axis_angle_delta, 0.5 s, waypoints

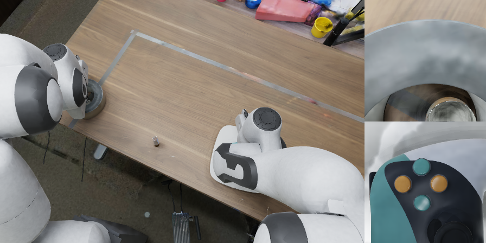R 470 -79 48, -1 0 -100, -83 -55 1, 78. L 423 509 33, 0 0 -100, -89 -46 0, 7. Camera 139 -5 1010, 33 15 -93, 42 -91 0

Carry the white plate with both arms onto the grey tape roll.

right position: -0.5 -0.6 5.9; rotation: 0.59 -0.57 0.57 2.6; gripper: 7.0
left position: 1.8 -6.9 8.6; rotation: -0.60 0.51 0.62 6.1; gripper: 2.8
